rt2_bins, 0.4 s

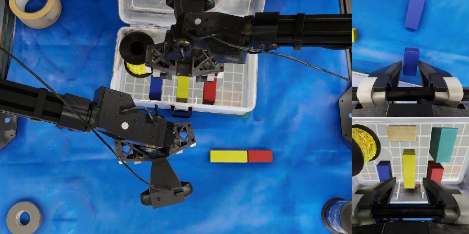R 85 -10 88, 0 -1 -100, -8 -100 1, 51. L -67 50 62, 1 3 -100, -24 97 3, 26. Camera -159 6 787, 21 0 -98, 0 -100 0

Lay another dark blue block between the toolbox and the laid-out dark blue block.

0 128 128 128 128 128 128 47 127 124 120 128 128 104 200
